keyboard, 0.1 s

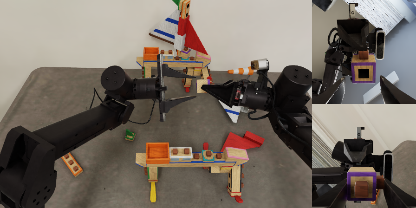R 131 368 369, -96 1 29, 23 63 74, 42. L 94 364 364, 97 -20 -14, -6 -75 66, 45. Camera 716, 1 76 65, 100 -1 0

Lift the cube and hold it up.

R> x42 L> d3 s1
